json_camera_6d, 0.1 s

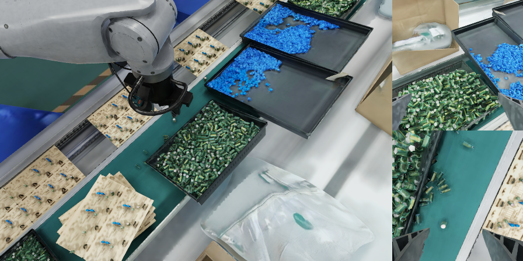R -74 -43 651, 0 46 89, -93 -33 18, 49. L 350 -558 778, 26 95 15, -95 28 -14, 83. Camera 622, 0 -46 -89
{"right": {"position": [-0.074, -0.043, 0.651], "rotation": [-0.377, 0.824, -0.423, -0.926, -0.334, 0.176], "gripper": 0.049}, "left": {"position": [0.350, -0.558, 0.778], "rotation": [0.181, 0.107, -0.978, -0.948, 0.283, -0.145], "gripper": 0.083}}

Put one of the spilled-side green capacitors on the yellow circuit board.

{"right": {"position": [-0.056, -0.041, 0.673], "rotation": [-0.379, 0.825, -0.420, -0.925, -0.336, 0.176], "gripper": 0.016}, "left": {"position": [0.350, -0.558, 0.778], "rotation": [0.181, 0.107, -0.978, -0.948, 0.283, -0.145], "gripper": 0.083}}
